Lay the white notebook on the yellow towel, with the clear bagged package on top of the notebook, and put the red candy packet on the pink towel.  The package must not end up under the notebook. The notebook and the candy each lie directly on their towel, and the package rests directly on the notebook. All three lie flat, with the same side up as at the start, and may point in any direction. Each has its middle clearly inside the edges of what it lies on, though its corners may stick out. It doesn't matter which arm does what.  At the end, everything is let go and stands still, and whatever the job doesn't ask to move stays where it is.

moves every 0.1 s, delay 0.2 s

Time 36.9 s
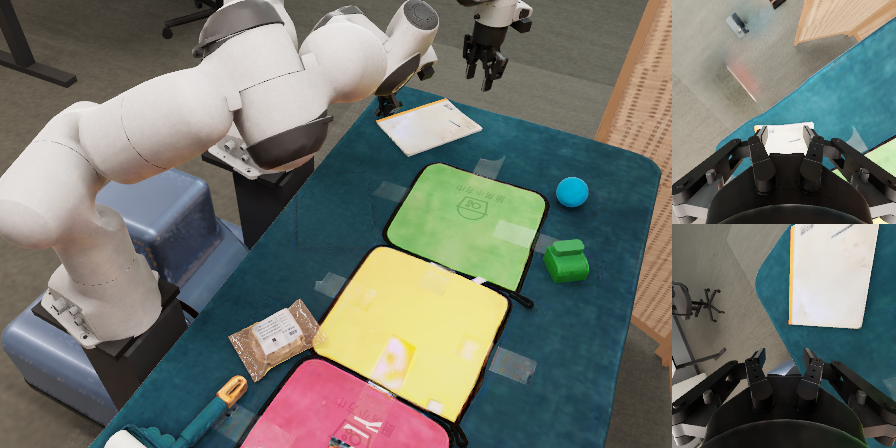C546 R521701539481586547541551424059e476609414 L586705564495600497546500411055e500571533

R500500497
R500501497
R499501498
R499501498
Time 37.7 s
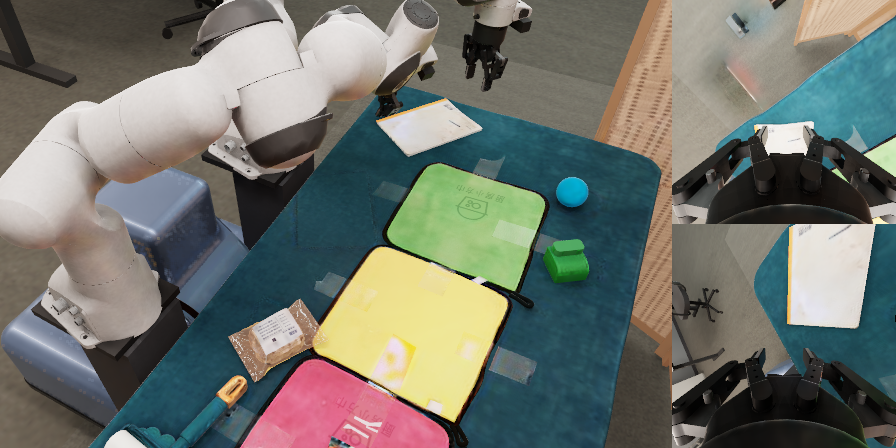C546 R521701538481587546541550424059e476609414 L585705564496600497546500411055e500571533

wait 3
R501507501 L500508501
R502515502 L501515501
R504529504 L502530502
R506540508 L505543504
R505535511 L508540505
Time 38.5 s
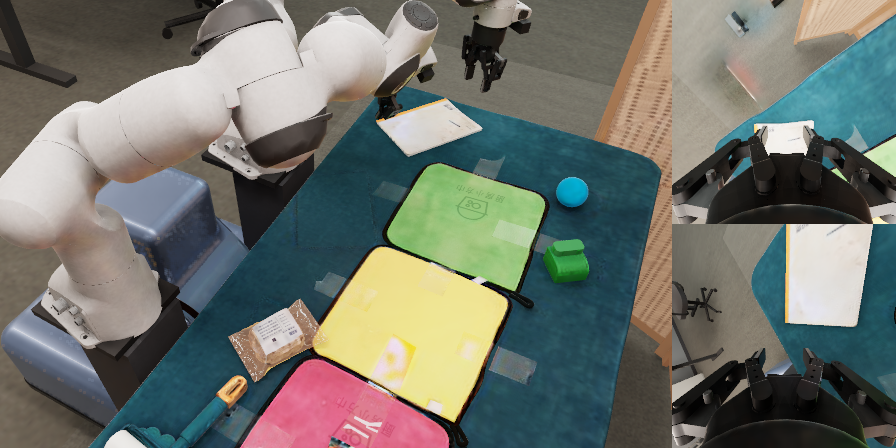C546 R521703537481587545541549423059e476609414 L585706564495600497545500411055e501571533

R505535513503499500500 L508543506
R508535514504498499500 L509542506
R509532514504498499500 L510537506
R509531514504498499500 L510534505
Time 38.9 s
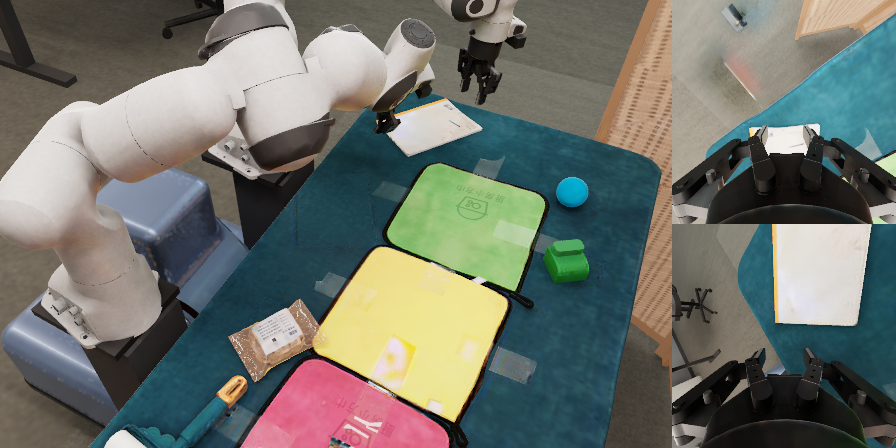C546 R521712537481588544539548422059e477612416 L583715563493600497545500411055e506575535

R509525514503498499500 L510527505
R509520514503498499500 L510522505
R509514514503498499500 L510516504
R510511514503498499500 L509513504
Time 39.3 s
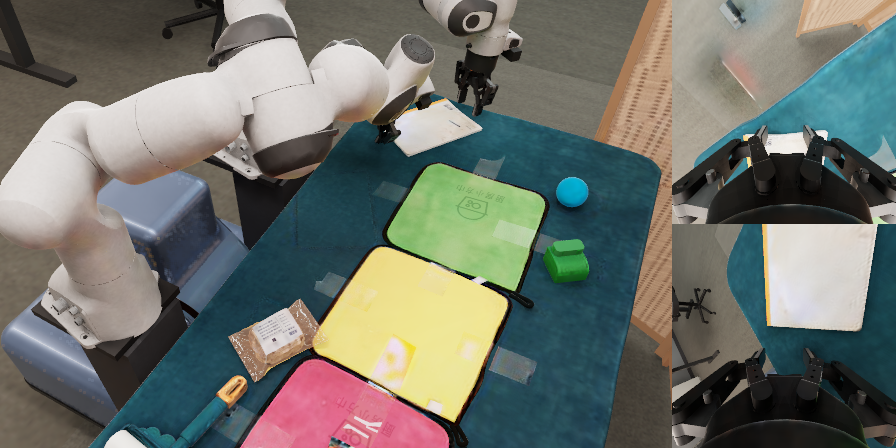C546 R522720537481587545539549422059e478616417 L583723563493600497545500411055e510578536

R512509514503498499500 L506510502
R514508514503498499500 L503509501
R515508515503498499500 L499509499
R516508516502498500500 L495508497
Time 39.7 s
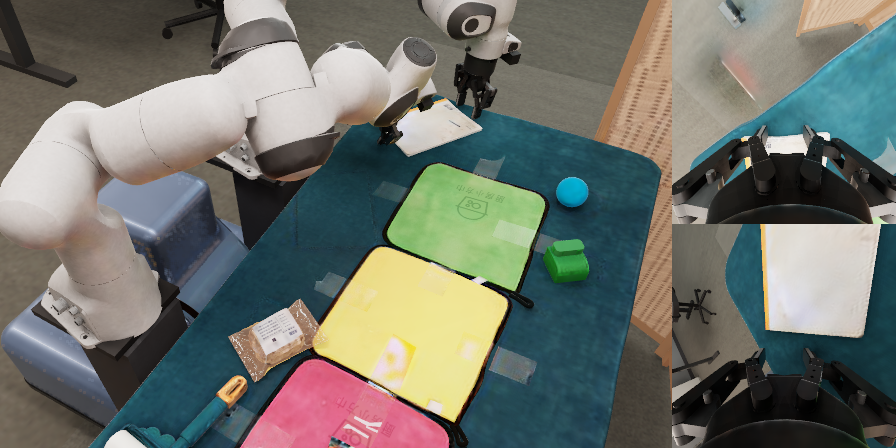C546 R523721538482587545539549422059e479618419 L583725563493600497545501411055e511579536

R517509517502497500500 L491507495
R519509518501497500500 L485507492
R519509517501497501500 L482507490
R518509516501498501500 L479507489
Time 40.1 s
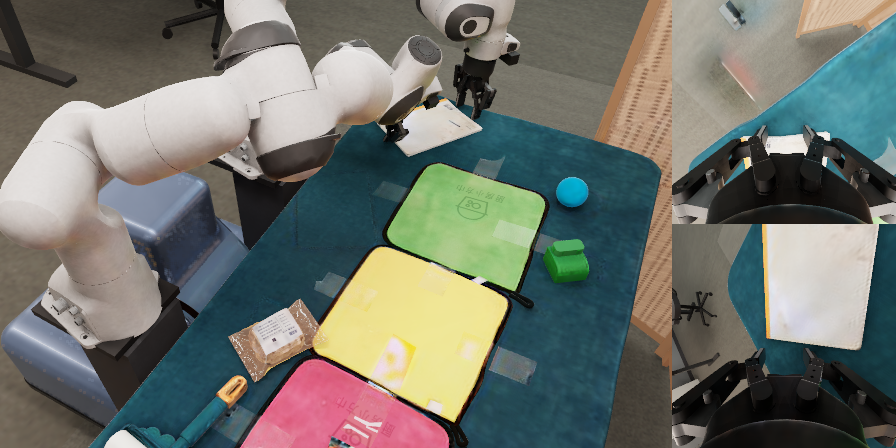C546 R527720540483587546540549422059e479620421 L582725563494600498545500411055e510578536

R513508514502498501500 L483506491
R508508511502498502500 L487505493
R504505509502497502500 L491503496
R502502507502497502500 L494500497
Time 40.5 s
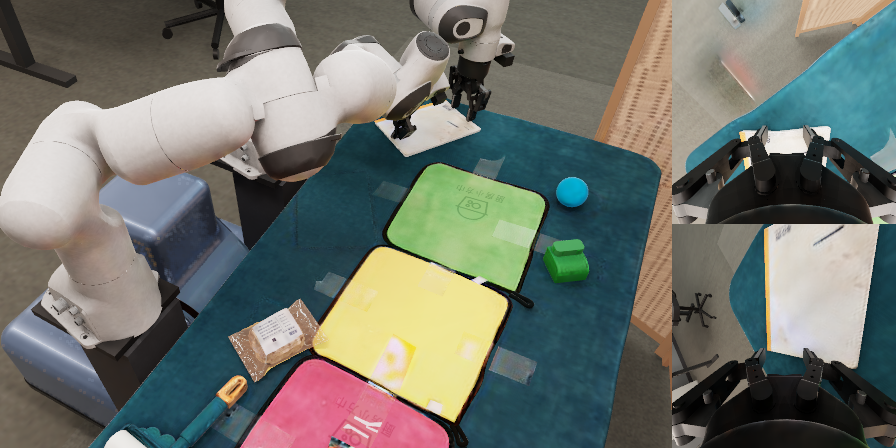C546 R531720543484587546540548422059e479623424 L579725561495600498545500411055e509577535

R501495507502497502500 L495493498
R500489508502497502500 L497486499
R499479507502497502500 L498476500
R499472506501498502500 L499468501
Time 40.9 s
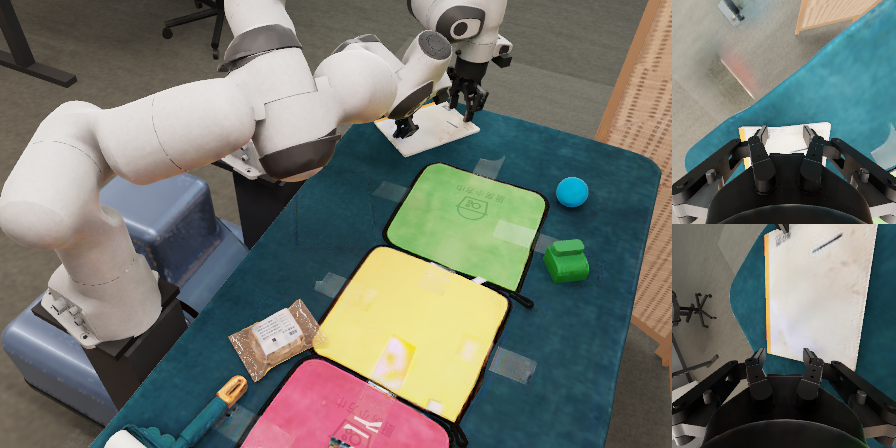C546 R533720543484587546540548422059e479623424 L577724560494600497545500411055e507576535

R498471504501498502500 L498468501
R498474502501498503500 L498471501
R497484500501498503500 L497481500
R496493500501498503500 L497490500
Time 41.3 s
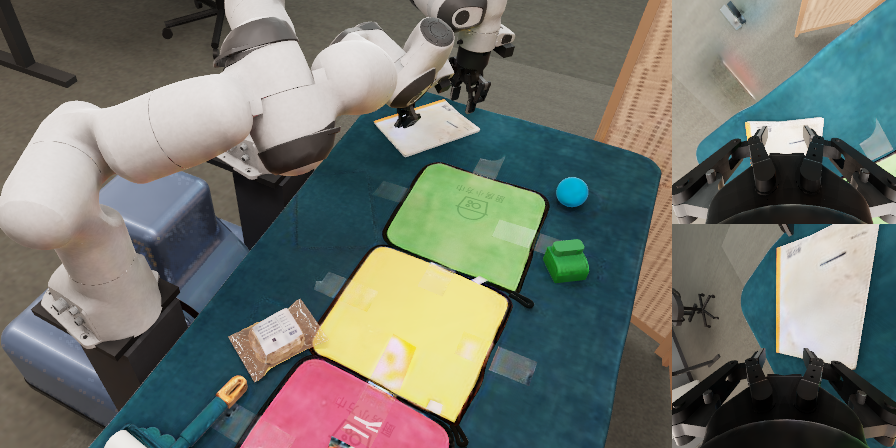C546 R533712545484587547541549423059e479620424 L577717560495600498545500411055e503573533

R495499500501499503500 L497497500
R494501501501499503500 L498500500
R494501501501498503500
R494501501501498503500
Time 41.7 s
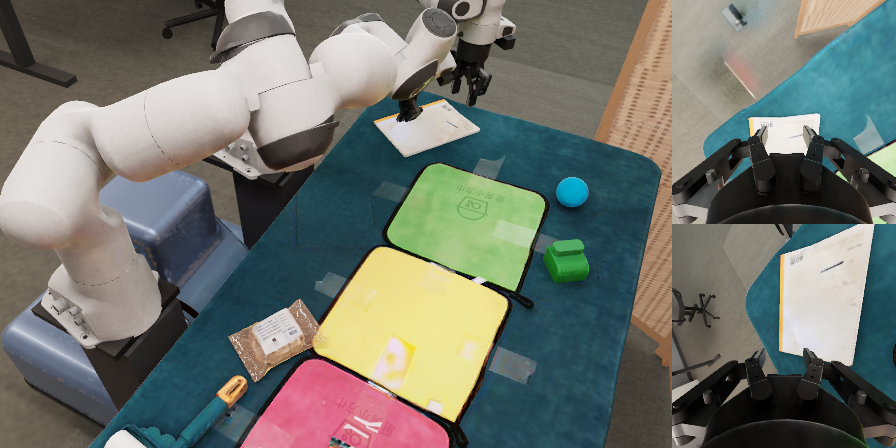C546 R534709545485587546542548423059e478618424 L577713560495600498545500411055e500571532

R495501501501498503500
R497500502
R499500502
hold
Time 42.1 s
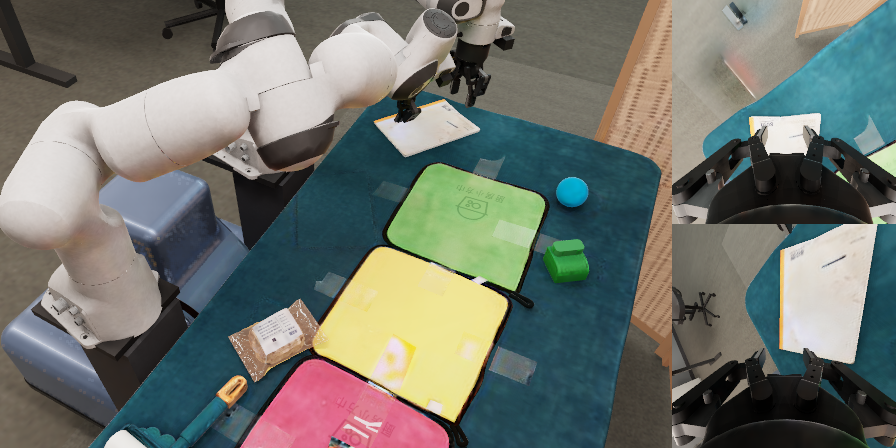C546 R532709544482587546541549423059e478618424 L576713560495600497546500411055e500571532

R501501502
R501501502
R502501502
R502501502
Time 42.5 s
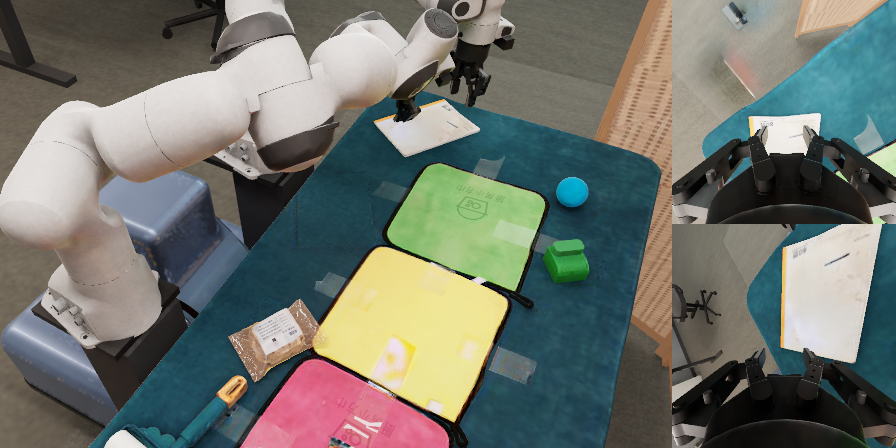C546 R532709544481587546542550424059e478619423 L576713560495600497546500411055e500571532

R502500501
R502500501
hold
hold
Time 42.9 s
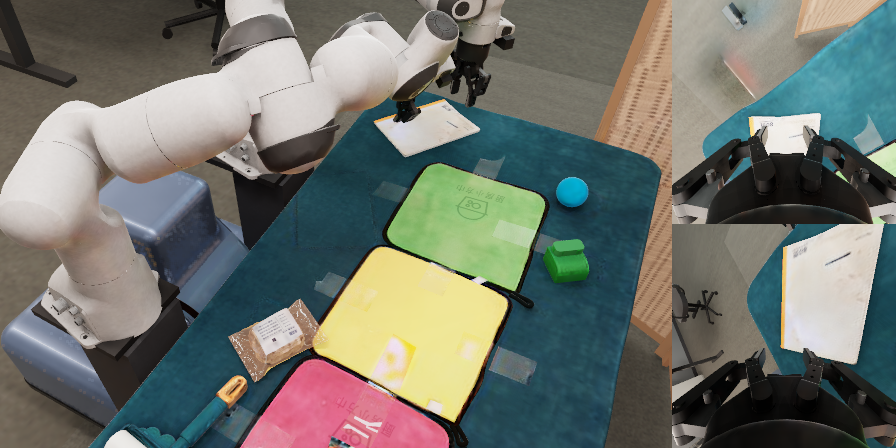C546 R532709545481586547541551424059e479619423 L577713560495600497546500411055e500571532

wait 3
R496503499 L503503502
R492505496 L506505503
R484510492 L513510506
R476514487 L519515509
R473517483 L522521511
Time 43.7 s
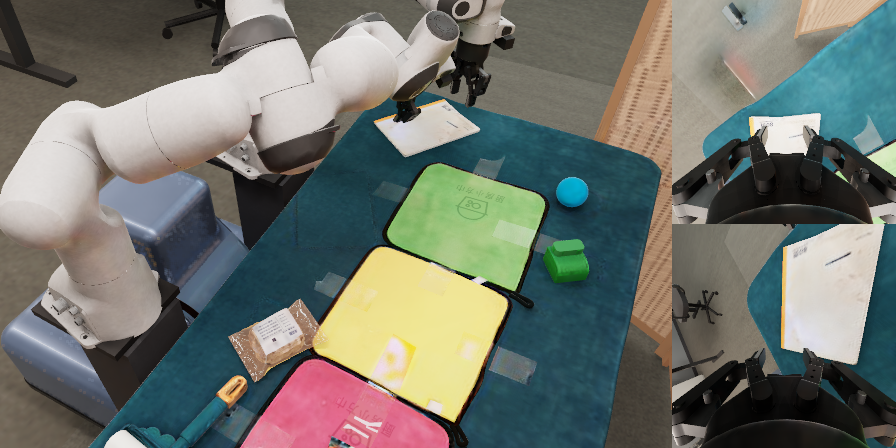C546 R532710545480586547541551424059e479620423 L577713560495600497546500411055e500571532

R472518480 L524526512
R479520481499502498500 L519531510
R486521483498502497500 L515534508
R493520486498502496500 L511532506
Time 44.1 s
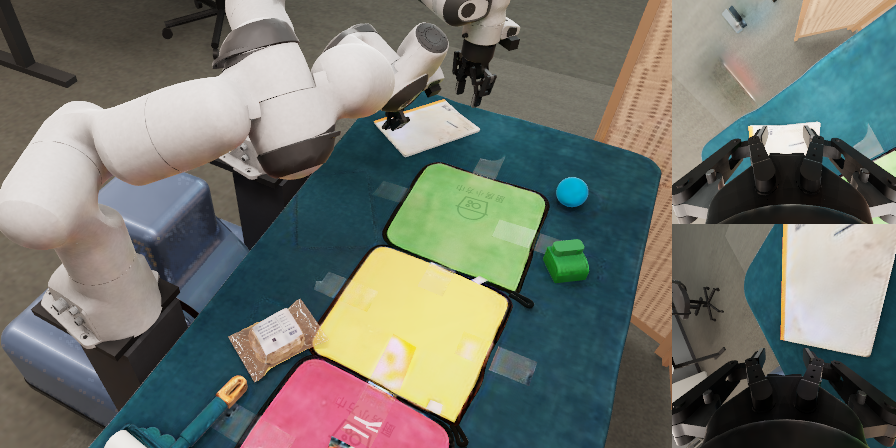C546 R525715543478585548541553426059e479620421 L581715562496600497546499411055e504573533

R497518489498502496500 L508530505
R500515491498502496500 L507525504
R501512494499502497500 L506521503
R503510496499502497500 L506516502
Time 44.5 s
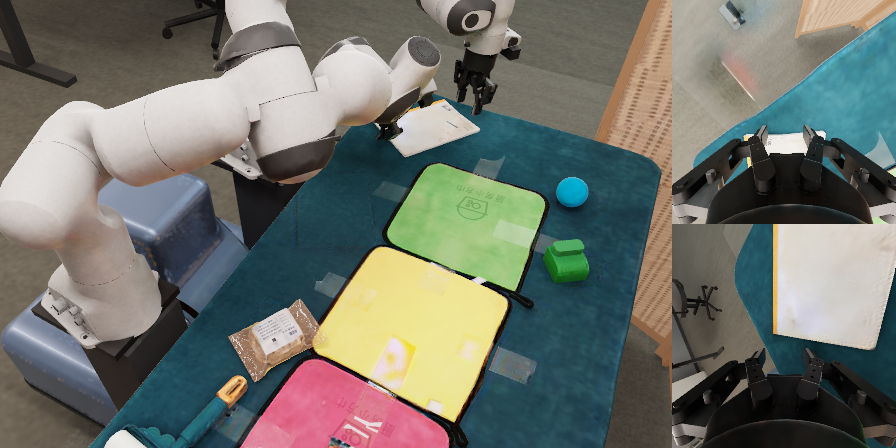C546 R522720541478585548541552425059e479620419 L582722562494600497546500411055e509577534

R504508498499502497500 L505513502
R507506500499502497500 L502511500
R510505502499502497500 L500510499
R510505502499502497500 L499510499
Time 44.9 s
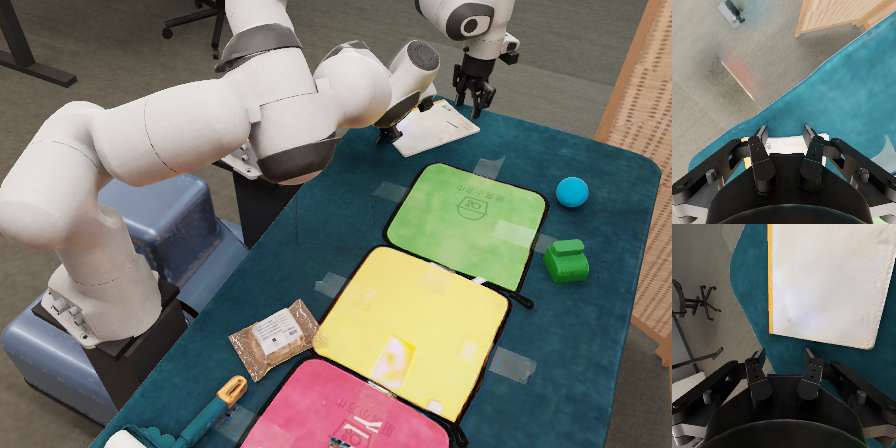C546 R522722540478585547540552425059e479621419 L582724562494600497546500411055e510578535

R511505502499502497500 L497509497
R511506502499501497500 L495509496
R511506502499501497500 L495508496
R510506501 L494507495
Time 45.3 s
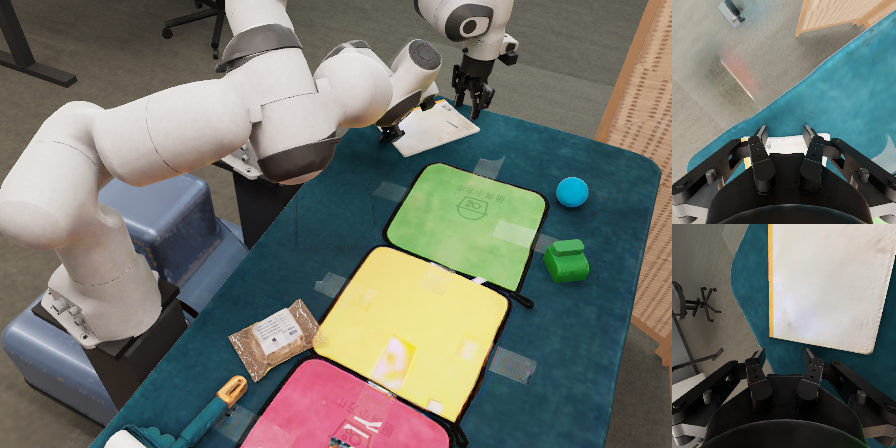C546 R524721541479585548540552425059e480621420 L581725562494600497546500411055e510578535

R509505501 L493507495
R508505500 L493507495
R508505500 L493507495
R508505500 L493507495
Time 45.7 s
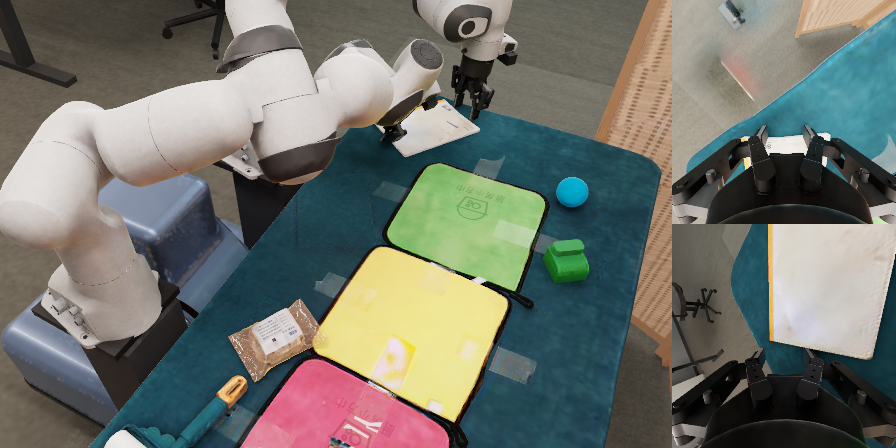C546 R525722542479585548540552425059e480622421 L581725562495600497546500411055e510578535

R508505500 L493507495
R508505500 L493507495
R508505500 L493507495
R508505500 L493507495
